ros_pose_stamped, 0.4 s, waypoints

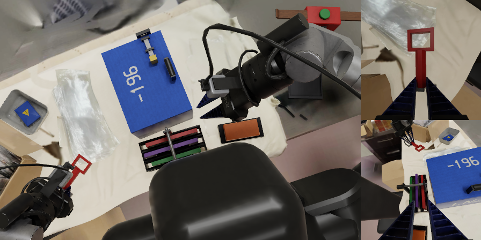R 270 -89 239, -8 76 -64, 99 -4 -16, 26. L 210 314 68, 32 -26 -91, -79 -61 -10, 19. Camera 125 9 1110, 16 -5 -99, -30 -95 0
right_pose: {position: {x: 0.2699, y: -0.0895, z: 0.2389}, orientation: {x: -0.676, y: -0.604, z: -0.249, w: 0.342}}
right_gripper: {position: 0.0263}
left_pose: {position: {x: 0.2105, y: 0.3141, z: 0.0676}, orientation: {x: 0.873, y: -0.439, z: 0.207, w: 0.046}}
left_gripper: {position: 0.0189}

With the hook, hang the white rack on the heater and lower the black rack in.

right_pose: {position: {x: 0.2878, y: -0.0746, z: 0.2825}, orientation: {x: -0.665, y: -0.574, z: -0.269, w: 0.393}}
right_gripper: {position: 0.0268}
left_pose: {position: {x: 0.2422, y: 0.2753, z: 0.0956}, orientation: {x: 0.852, y: -0.452, z: 0.235, w: 0.118}}
left_gripper: {position: 0.0000}
